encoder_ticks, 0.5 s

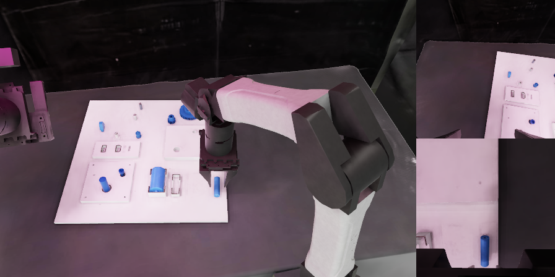R joints 25 103 74 -56 4 37, 272 -106 49, 10 -3 -99, -22 -98 1, 30. L joints -1 72 72 -42 -1 0, 336 244 220, 74 0 -67, -1 -100 -1, 74. Camera -124 0 706, 62 -13 -77, -20 -98 1
2333,3221,2890,1405,2093,2471,30,2035,2871,2864,1575,2040,2047,74

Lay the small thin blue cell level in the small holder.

2324,3243,2878,1438,2090,2462,30,2035,2871,2863,1575,2040,2047,74
